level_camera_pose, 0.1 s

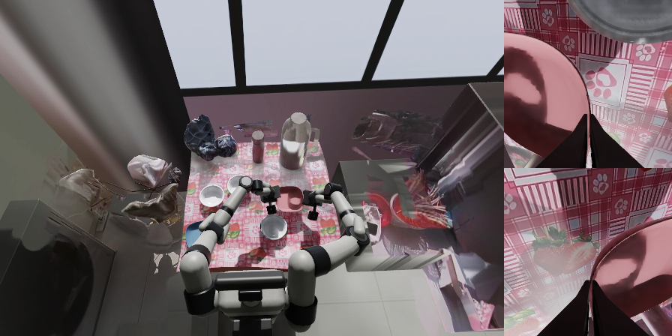R 237 1263 641, -37 90 24, -92 -38 2, 3. L 92 1260 654, 38 92 7, -92 38 -4, 2. Camera 1347, -2 83 56, 100 3 0
R559816410463590524408462502003 L523815413538592507408538496002

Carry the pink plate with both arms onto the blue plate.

R559815410463590524407462501000 L523814414537593508407537495000
